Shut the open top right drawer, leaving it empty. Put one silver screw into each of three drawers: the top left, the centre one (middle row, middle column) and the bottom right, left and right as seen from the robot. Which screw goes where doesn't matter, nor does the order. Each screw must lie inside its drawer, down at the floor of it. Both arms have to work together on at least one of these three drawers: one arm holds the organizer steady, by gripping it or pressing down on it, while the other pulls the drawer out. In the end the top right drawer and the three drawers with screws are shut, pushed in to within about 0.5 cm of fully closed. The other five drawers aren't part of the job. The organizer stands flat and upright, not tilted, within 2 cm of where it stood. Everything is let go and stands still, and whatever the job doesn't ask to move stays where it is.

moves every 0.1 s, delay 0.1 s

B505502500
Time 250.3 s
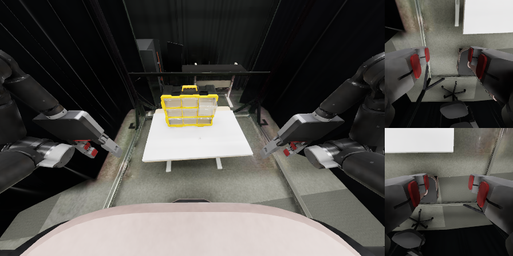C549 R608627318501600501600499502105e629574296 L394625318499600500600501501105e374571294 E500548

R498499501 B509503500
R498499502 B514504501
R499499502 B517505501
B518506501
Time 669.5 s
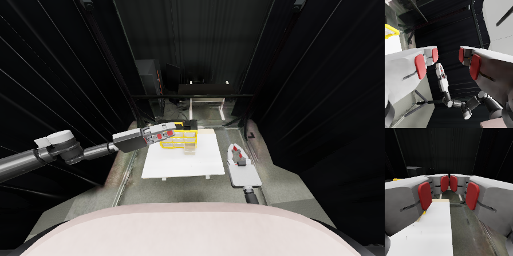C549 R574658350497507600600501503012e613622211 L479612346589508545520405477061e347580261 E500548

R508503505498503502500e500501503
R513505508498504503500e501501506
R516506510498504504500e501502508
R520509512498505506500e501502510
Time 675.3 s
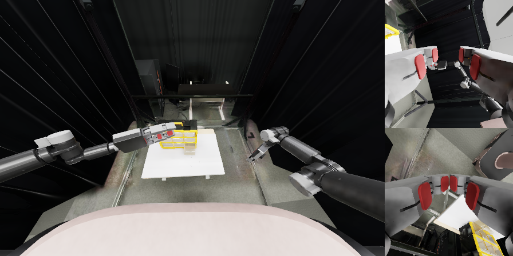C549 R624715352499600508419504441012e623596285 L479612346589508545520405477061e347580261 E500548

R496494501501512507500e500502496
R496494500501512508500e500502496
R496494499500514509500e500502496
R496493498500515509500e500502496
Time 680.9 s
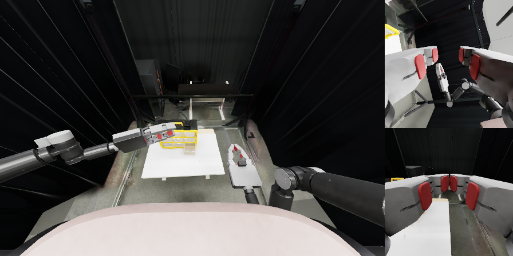C549 R574659350498508600600499502012e592603281 L478612346589508545520405477061e347580260 E500548

B500500519
B500500520
B500500521
B500500521
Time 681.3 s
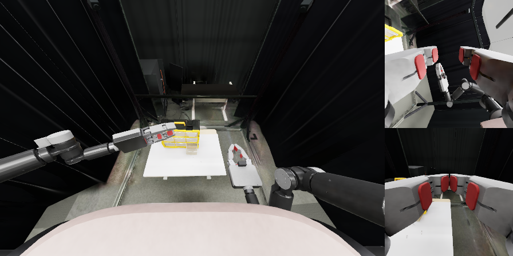C549 R574659350497508600600499503012e592603281 L478612346589508545520405478061e347580260 E500548

B500500521
B500500521
B500500521
B500500521
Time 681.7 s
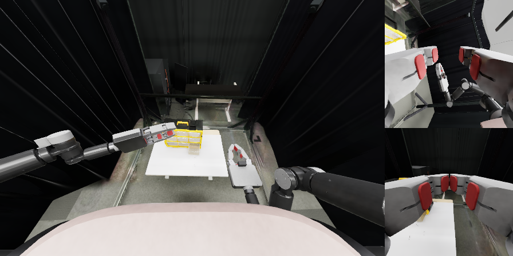C549 R574659350497508600600499503012e592603281 L478612346589508545520405478061e347580260 E500548

B500500521
B501500521
B501500521
B501500521
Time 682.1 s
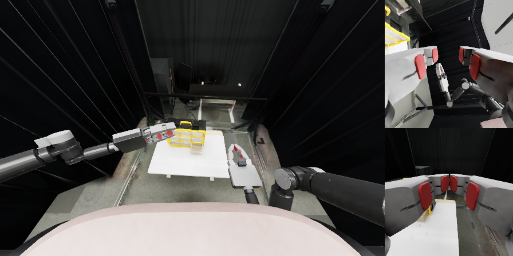C549 R574659350497508600600499503012e592603281 L478612346589508545520405478061e347580260 E500548

B501500522
B501500522
B501500521
B501500521
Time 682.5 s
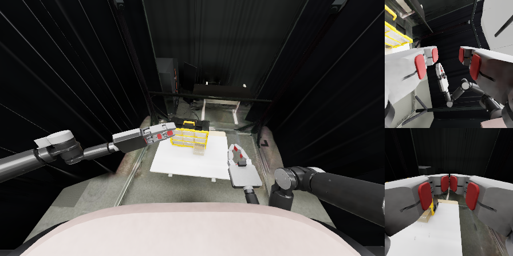C549 R570661350497508600600499503012e588605281 L474614346589508546521405478061e343582260 E500548

B501500521
B501500521
B501500521
B501500521
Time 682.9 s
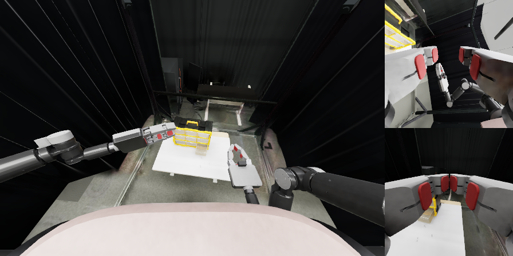C548 R566655349498508600600499502012e584599280 L471608345589508545520405477061e339576260 E500548

B501500521
B501500522
B501500522
B501500521
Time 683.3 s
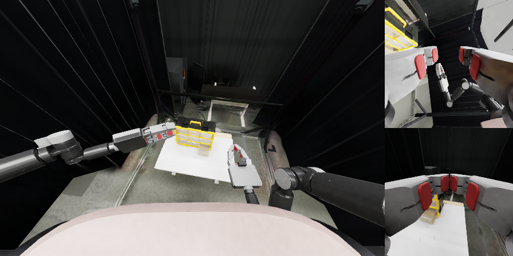C548 R566655349498508600600499502012e584599280 L471608345589508545520405477061e339576260 E500548

B501500521
B501500521
B501500521
B501500521
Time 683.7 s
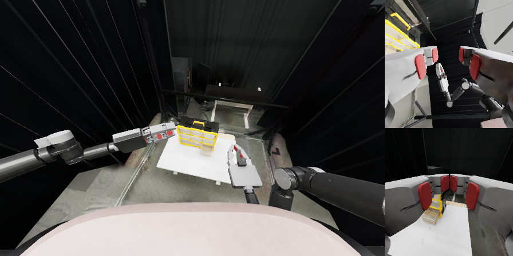C549 R571659348497508600600499503012e589603279 L476612344589508546521405478061e345580258 E500548

B501500521
B501500522
B501500521
B501500521
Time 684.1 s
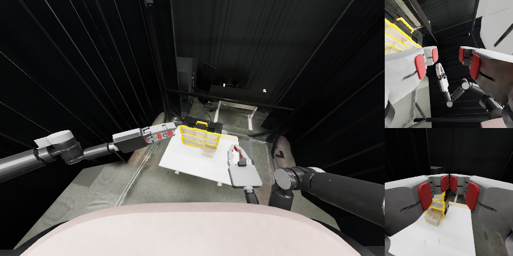C549 R571659348497508600600499503012e589603279 L476612344589508546521405478061e345580258 E500548

B501500522
B501500522
B501500521
B501500521
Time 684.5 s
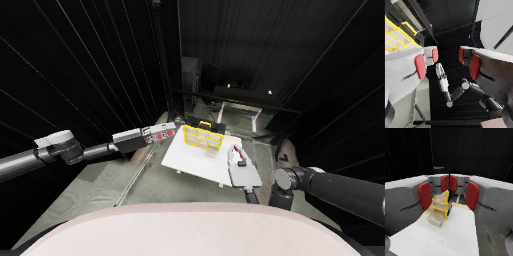C549 R571659348497508600600499503012e589603279 L476612344589508546521405478061e345580258 E500548

B501500516
B501500510
B501500506
hold
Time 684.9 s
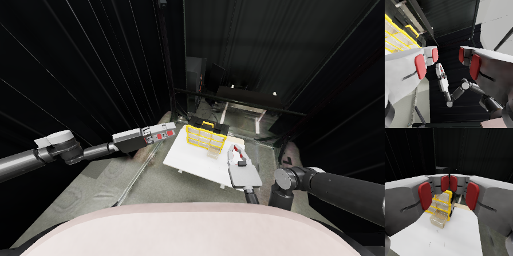C549 R572659352498508600600499502012e590603282 L476612348589508545520405477061e345580263 E500548

hold
hold
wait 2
R500497500500500500506
R500495499500501500506
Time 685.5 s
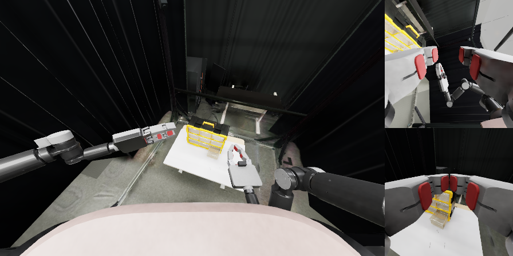C549 R572659351498508600600499502014e590603283 L477612348589508545520405477061e345580263 E500548

R500494499499501501507
R500494499499500501505
R501495500
hold
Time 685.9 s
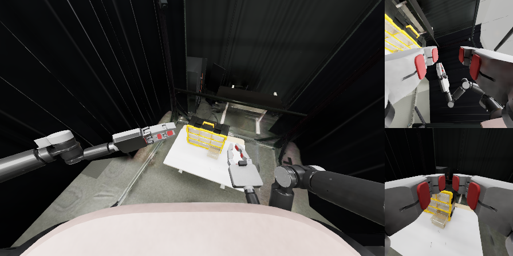C549 R572656351498509600600500502023e590601284 L477612348589508545520405477061e345580263 E500548

hold
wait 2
R500507500e500507499 L500506500e500506500
R500514500e500514499 L500514500e500513500
R500516500e499519502 L500516500e499516501
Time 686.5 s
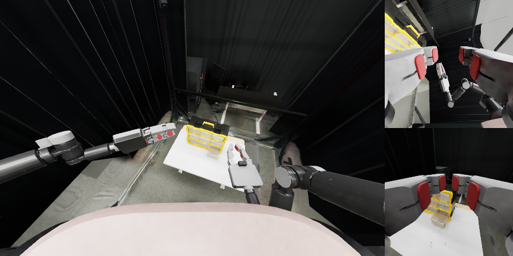C549 R572658351498509600600500502023e590603283 L477613348589508545520405478061e345582263 E500548

R500519500e499521502 L500518500e498519501
R500518500e499520500 L500518500e499519500
R500517500e499520502 L500518500e498518501
R500519500e499522502 L500519500e498519501
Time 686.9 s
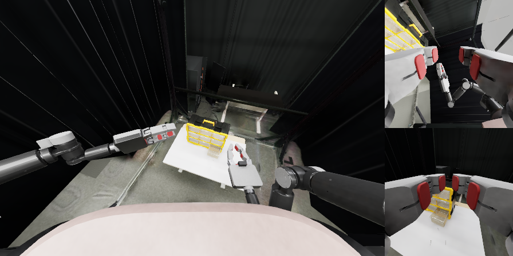C549 R575662347500509600600501500023e591606279 L479617346590508544520405477061e347585263 E500548

R500519500e499521501 L500519500e499519500
R500518500e500519500 L500518500e499519500
R500517500e499520502 L500517500e498518500
R500519500e499521502 L500519500e498519501
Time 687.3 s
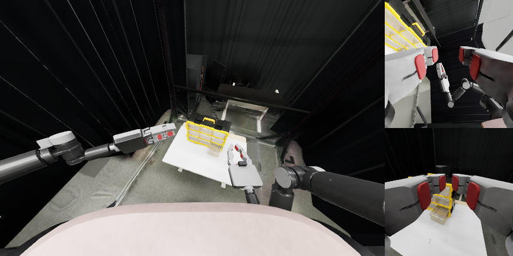C549 R571658348500509600600500500023e588603280 L476614346590508544520405477061e343582263 E500548

R499519500e499520501 L500519500e499519500
R500517500e499520502 L500517499e498518500
R500518500e499522503 L500518500e498519501
R500518500e500521501 L500519500e499519501
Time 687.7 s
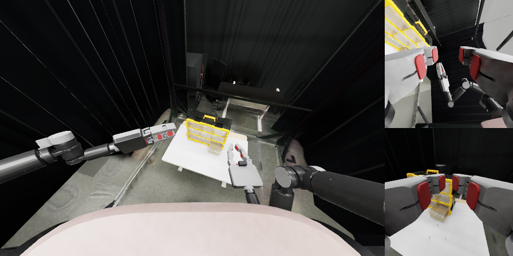C549 R571654345499509600600500501022e588599278 L475610343589508545520405477061e344578257 E500548

R500519501e500520500 L500518500e500519500
R500517500e499520502 L500517500e499518500
R500519500e499521502 L500519500e499519501
R500519500e499520500 L500519500e499519500
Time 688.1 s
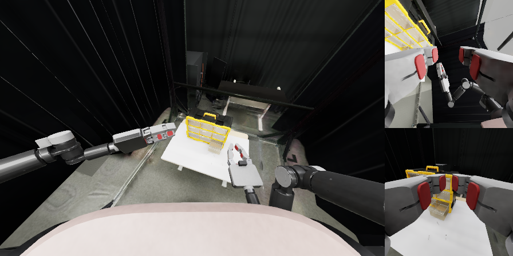C548 R570658349499509600600501501023e587602282 L474613347589508544520405477061e342581262 E500548

R500517500e499520502 L500517500e498518500
R500519500e499521503 L500518500e498519501
R500518500e499520501 L500519500e499519500
R500517500e499520503 L500517500e498518501
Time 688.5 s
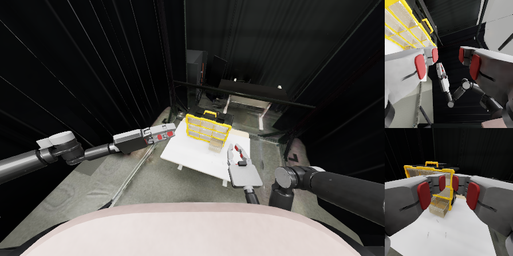C549 R577656348498509600600501502023e594600280 L481611345589508545520405478061e350580259 E500548

R500519500e499522503 L500518500e498519501
R500519500e500521501 L500519500e499519500
R500519500e500520500 L500519500e499519500
R500517500e499520502 L500517500e498518500
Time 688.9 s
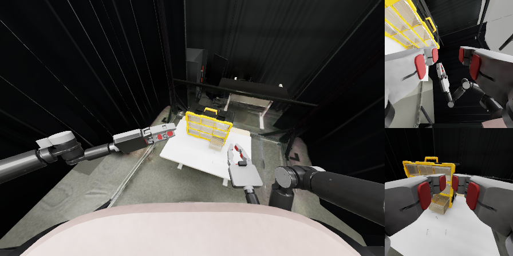C549 R573658349499509600600501501023e590603281 L477614346589508544520405478061e345582262 E500548

R500519500e499521502 L500518500e498519501
R500518501e499520501 L500519500e499519500
R500517500e499520503 L500517500e498518501
R500519500e499522503 L500518500e498519501
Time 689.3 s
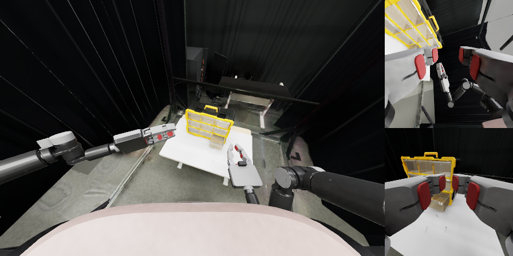C549 R570659350499509600600501501023e588603282 L475615347589508544520405478061e343583262 E500548

R500519500e500521501 L500519500e499519500
R500518500e500519500 L500519500e500519500
R500517500e499519502 L500517500e499518500
R500519500e499521502 L500519500e498519500
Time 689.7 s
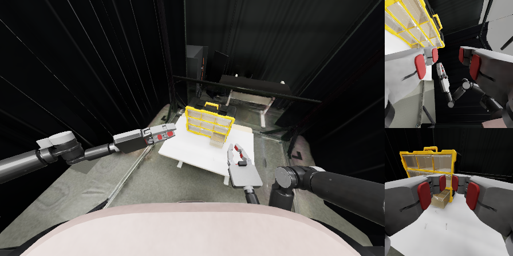C549 R572658347499509600600501501023e590603280 L477614345589508545520405477061e345582260 E500548

R500518500e499520500 L500518500e499518500
R501517500e499520502 L500517500e498518501
R500519500e499522502 L500518500e498520501
R500519500e500521501 L500519500e499519500
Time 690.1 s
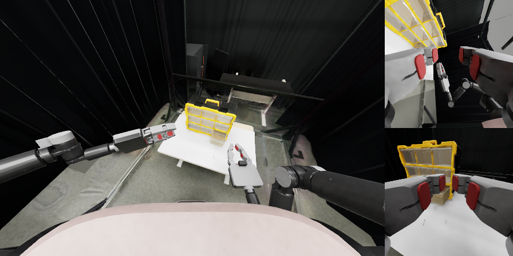C549 R570660348499509600600500501022e587604280 L474615346589508544520405477061e342583261 E500548

R500518500e500519500 L500519500e500518500
R500517500e499519502 L500517500e499518500
R500519501e499521502 L500518500e499520500
R500519501e500520500 L500519500e499518500
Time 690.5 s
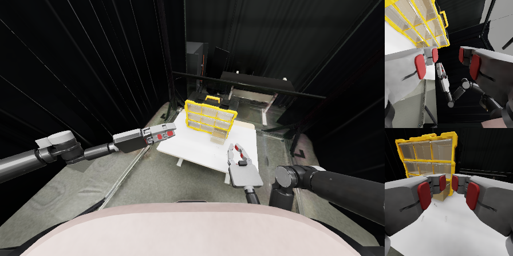C549 R570659348499509600600501501023e587604280 L475614345589508544520405477061e343583261 E500548

R500517500e499520502 L500517500e498518501
R500519500e499522502 L500518500e498519501
R500518500e499520501 L500518500e499519500
R500518500e499519500 L500519500e500518500
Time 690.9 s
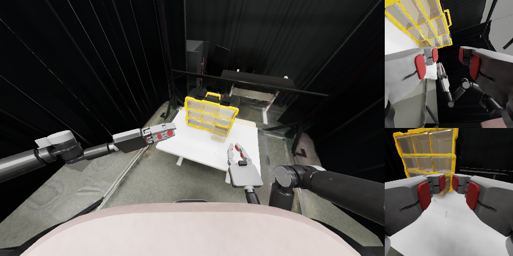C549 R571657350498509600600501502023e589601282 L476612346589508545521405477061e344580260 E500548

R500517500e499520502 L500518500e499518501
R500519500e499522502 L500519500e498519500
R500519500e500520500 L500518500e499519500
R500518500e500519499 L500517500e500518500
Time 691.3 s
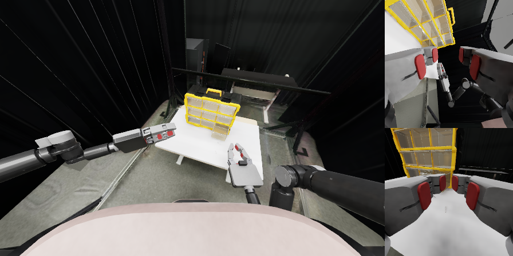C549 R570658347499509600600500501023e587603280 L474614345589508544520405477061e342582261 E500548

R500517500e499520502 L500517500e499518500
R500519500e499521502 L500519500e499520501
R500519500e499520500 L500519500e499519500
R500517500e499520502 L500517500e498518501
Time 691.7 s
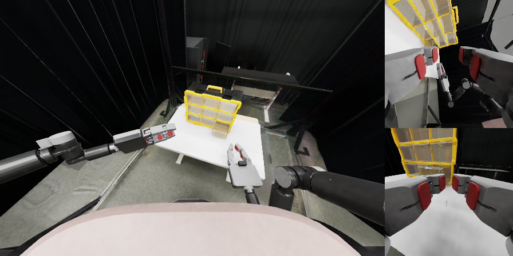C548 R570661345498509600600501502023e588605278 L474616342589508545520405478061e343584257 E500548

R500513500e499516502 L500512500e498513501
R500506500e500508501 L500506500e499507500
R500503500e500505501 L500503500e499503500
R500503500e499505501 L500504500e499503501
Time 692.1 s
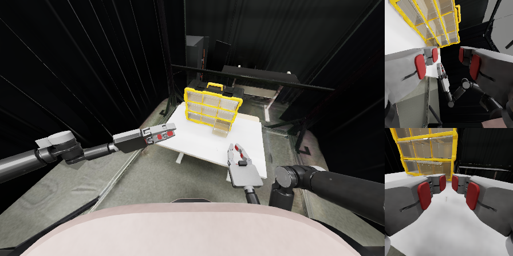C549 R575662348499509600600501501023e592607281 L479618346589508544520405477061e347586262 E500548

R500503500e499505502 L500503500e499504501
R500503500e499506502 L500503500e498504500
R500503500e499506503 L500503501e498504501
R500503500e499507503 L500503500e498504501
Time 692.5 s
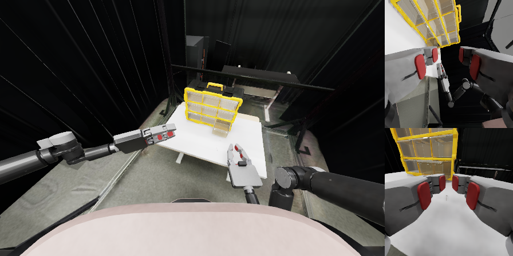C549 R575663348499509600600501501023e592608280 L479619346589508544520405477061e348587262 E500548

R500503500e499507504 L500503500e497504501
R500505501e499506501 L500504500e499505500
R500503500e499504500 L500503500e499503500
R500503500e500505500 L500503500e499503500
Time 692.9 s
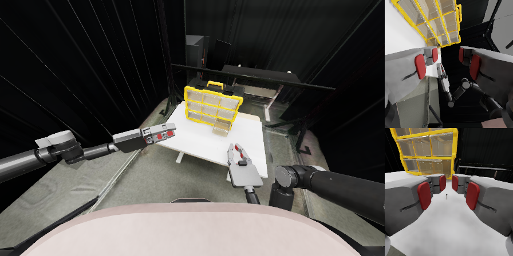C549 R569661352499509600600501501023e586605284 L474616349589508545520405477061e342585264 E500548

R500503500e500505501 L500503500e499503500
R501503500e499505502 L500503500e499503500
R500503500e499505502 L499503500e498504501
Re499505503 Le498503501
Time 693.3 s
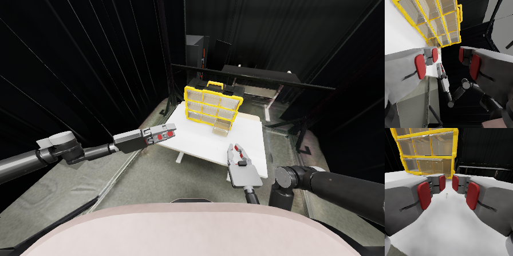C549 R569662351499509600600501501023e586606284 L474617349589508545520405478061e342585264 E500548

Re499504503 Le498502501
Re499504503 Le498502501
Re499504503 Le498502501
Re499504503 Le498502502
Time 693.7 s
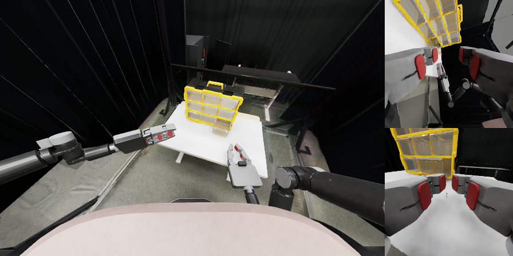C549 R569662351499509600600501501022e586606283 L473618349589508545520405478061e342586264 E500548

hold
hold
hold
hold
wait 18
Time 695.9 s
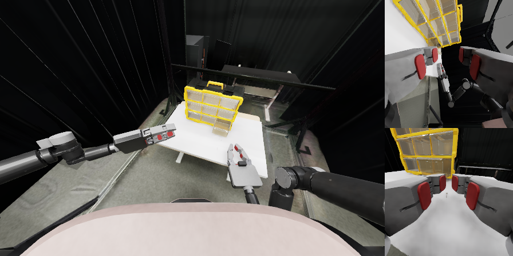C549 R569662351499509600600501501023e586606283 L473618349589509545520405477061e342586264 E500548

hold
hold
hold
hold
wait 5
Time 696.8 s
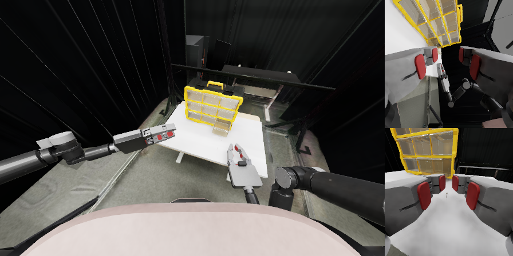C549 R569662351499509600600501501023e586606283 L473618349589508545520405477061e342586264 E500548

hold
hold
hold
hold
hold
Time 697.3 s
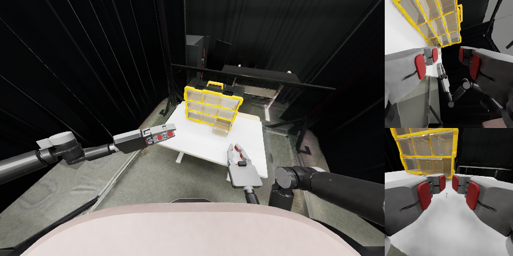C549 R569662351499509600600501501023e586606283 L473618349589509545520405477061e342586264 E500548

hold
hold
hold
hold
hold
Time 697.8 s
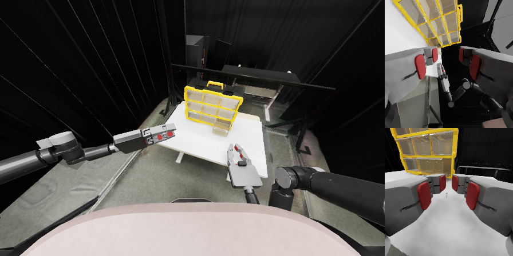C549 R569662351499509600600501501023e586606283 L473618349589509545520405477061e342586264 E500548

hold
hold
hold
hold
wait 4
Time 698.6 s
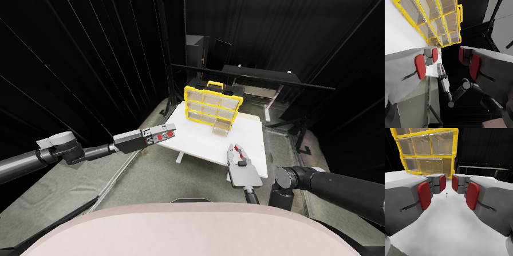C549 R569662351499509600600501501023e586606283 L473618349589509545520405477061e342586264 E500548

hold
hold
hold
hold
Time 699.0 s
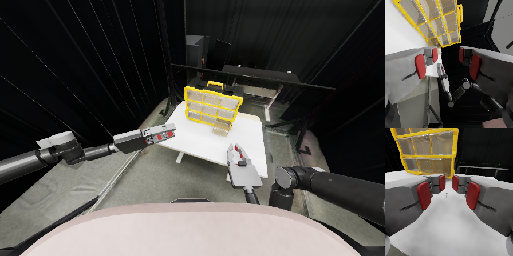C549 R569662351499509600600501501023e586606283 L473618349589509545520405477061e342586264 E500548

hold
hold
hold
hold
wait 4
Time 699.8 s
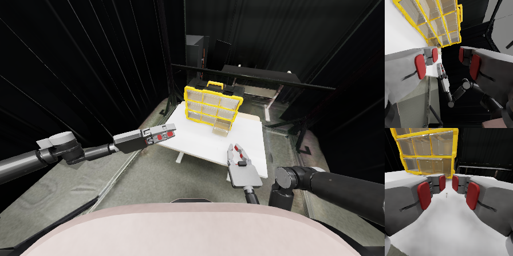C549 R569662351499509600600501501023e586606283 L473618349589509545520405477061e342586264 E500548

hold
hold
hold
hold
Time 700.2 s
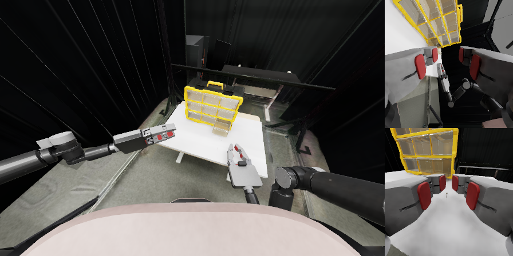C549 R569662351499509600600501501023e586606283 L473618349589509545520405477061e342586264 E500548

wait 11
R500503503
R499505505
R499505505
R499505504
R499504504
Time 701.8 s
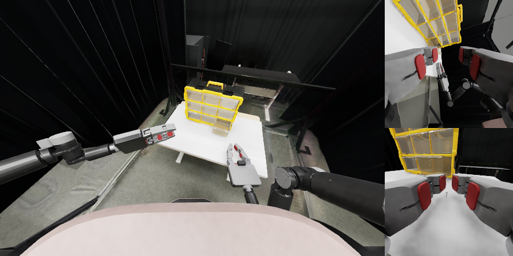C549 R569664353499509600600501501022e586606283 L473618349589509545520405477061e342586264 E500548

R499504504
R499504503
R499503503
R500503503
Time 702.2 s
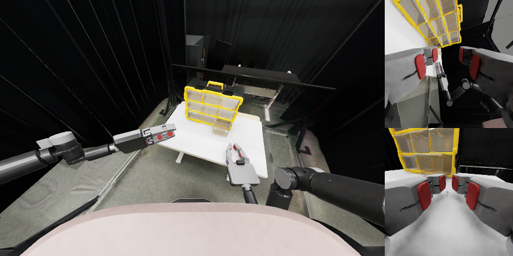C549 R569665355499509600600501501023e586607283 L473618349589509545520405477061e342586264 E500548

R500503503
R500503502
R499503502
R499503502
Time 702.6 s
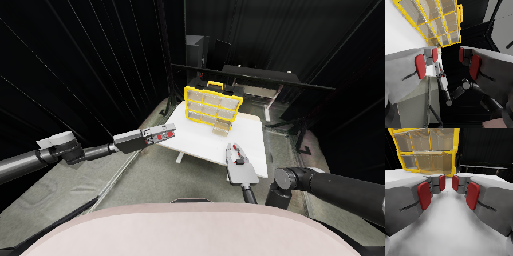C549 R568666356499509600600501501023e586607283 L473618349589509545520405477061e342586264 E500548

R500502501
R500502501
R500502502
R500502502
